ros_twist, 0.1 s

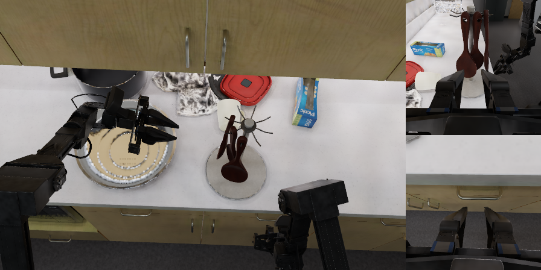R 317 -231 -69, 67 0 -74, 1 -100 1, 28. L 474 81 243, -5 -98 -20, -100 5 1, 29. Camera 59 4 1021, 47 0 -88, 4 -100 2

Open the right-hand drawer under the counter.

right_twist: {linear: {x: -0.001, y: -0.003, z: -0.001}, angular: {x: 0.00, y: 0.00, z: 0.00}}
right_gripper: {position: 0.029}
left_twist: {linear: {x: 0.000, y: 0.000, z: 0.000}, angular: {x: 0.00, y: 0.00, z: 0.00}}
left_gripper: {position: 0.029}
